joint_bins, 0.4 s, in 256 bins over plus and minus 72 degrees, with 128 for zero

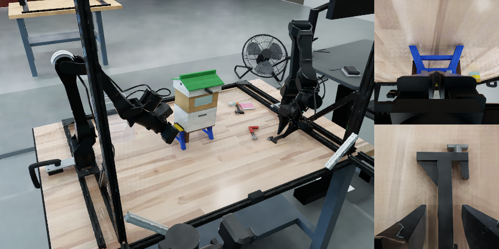R joints 65 73 18 -19 27 57, -142 -311 19, -3 53 -85, 100 6 0, 25. L joints 0 86 23 24 -5 -4, 12 116 64, 8 -77 -64, 99 10 0, 0. Camera -937 524 731, 76 -38 -52, -44 -90 0

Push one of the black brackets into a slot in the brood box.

126 131 127 132 127 126 66 128 128 128 128 128 128 1
